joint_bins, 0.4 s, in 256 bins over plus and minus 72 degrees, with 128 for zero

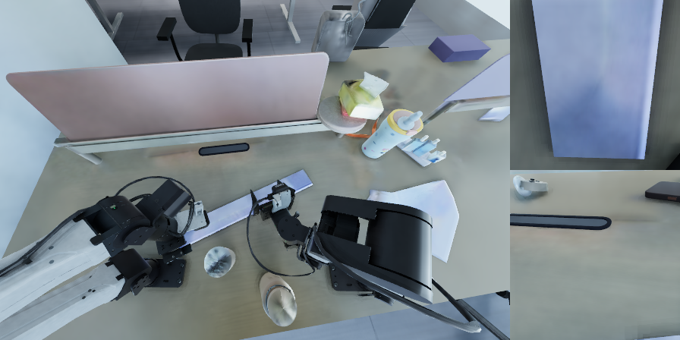R joints 65 122 20 88 40 13, 249 -25 49, 89 40 -19, 40 -92 -7, 98. L joints -36 59 30 -59 1 27, 107 229 48, 2 -3 -100, -90 -45 0, 97. Camera 62 13 578, 44 0 -90, 2 -100 1

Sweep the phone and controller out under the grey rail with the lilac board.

128 128 128 128 128 128 255 128 130 117 141 128 128 255
